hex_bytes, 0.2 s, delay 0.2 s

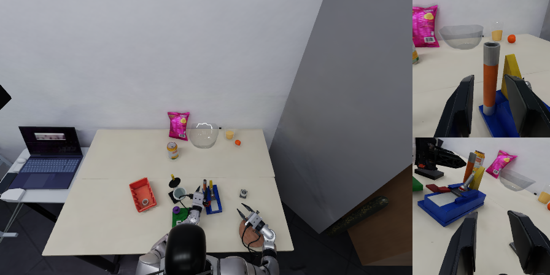R 188 993 400, -68 3 74, 69 -33 65, 31. L -3 991 501, 25 2 97, 97 -1 -25, 31. Camera 1089, 1 76 65, 100 -2 0

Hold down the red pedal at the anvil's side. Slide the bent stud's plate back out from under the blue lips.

8087E38768037B08A39C67A58327517626DB6E3FFF
